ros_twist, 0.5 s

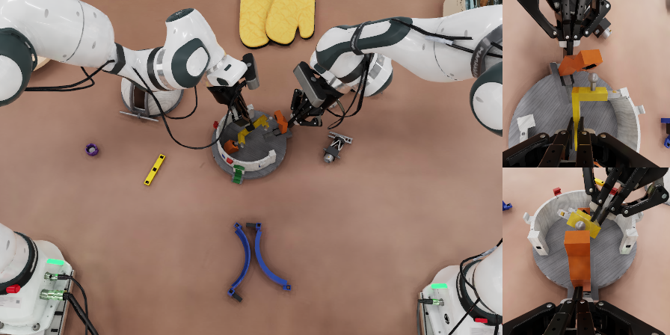R 430 -101 43, -30 57 -76, 89 46 -1, 1. L 403 13 69, -32 -46 -83, -90 -12 41, 8. Camera -143 -27 1090, 38 3 -92, 6 -100 0

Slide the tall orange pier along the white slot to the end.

right_twist: {linear: {x: -0.009, y: 0.019, z: 0.000}, angular: {x: 0.00, y: 0.00, z: 0.00}}
right_gripper: {position: 0.001}
left_twist: {linear: {x: -0.001, y: -0.001, z: 0.000}, angular: {x: 0.00, y: 0.00, z: 0.00}}
left_gripper: {position: 0.000}
